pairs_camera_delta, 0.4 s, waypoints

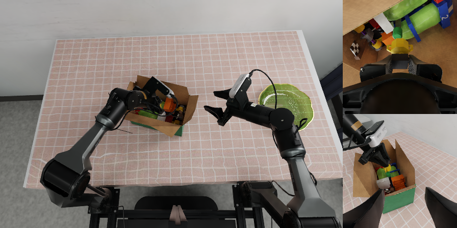R 139 -45 699, -73 -27 62, 55 -77 31, 58. L -57 -55 816, 38 -3 93, -71 -65 27, 25. Camera 915, -2 -37 -93

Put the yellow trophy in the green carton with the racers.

R: position x=+0 y=+0 z=+0 rotation rx=-0.1 ry=+0.0 rz=-0.1 grip=+1 | L: position x=+1 y=+10 z=+20 rotation rx=-1.3 ry=-0.5 rz=+0.3 grip=-25
